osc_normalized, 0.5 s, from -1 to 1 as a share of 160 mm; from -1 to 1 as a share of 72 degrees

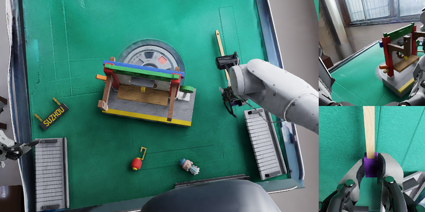R 405 -237 26, -2 -1 -100, 7 -100 1, 18. L 371 354 305, 56 -77 30, -76 -62 -18, 120. Camera 216 33 1147, 17 -2 -98, -13 -99 0

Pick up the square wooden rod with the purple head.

[-0.178, -0.091, 0.514, 0.001, -0.003, 0.249, 1.00, 0.000, 0.000, 0.000, 0.000, 0.000, 0.000, -0.99]
